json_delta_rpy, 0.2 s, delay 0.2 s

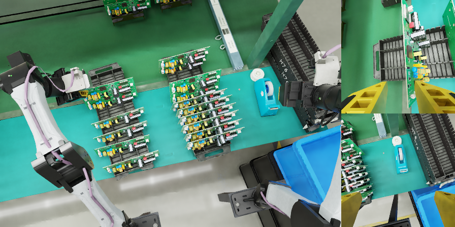R 252 -335 308, 46 -10 -88, -23 -97 0, 94. L 482 271 164, 25 -58 -77, -96 -4 -28, 33. Camera 80 71 939, 30 -7 -95, -23 -97 0

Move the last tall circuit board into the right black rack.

{"left": {"position": {"x": -0.6, "y": 0.2, "z": 0.0}, "rotation": {"roll": 0.1, "pitch": 0.1, "yaw": 0.0}, "grip": 0.36}}
